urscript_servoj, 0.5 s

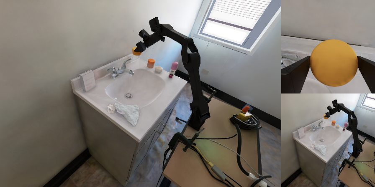R joints -24 132 131 -50 -22 -25, 561 -180 139, 69 10 -71, 15 -99 0, 70. Camera 70 576 519, 35 -66 -66, -80 -57 15
servoj([-0.4206, 2.2959, 2.2888, -0.8694, -0.3865, -0.4312])
rq_move(48)

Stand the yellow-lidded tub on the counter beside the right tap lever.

servoj([-0.4209, 2.2695, 2.1206, -0.7276, -0.3867, -0.4315])
rq_move(78)
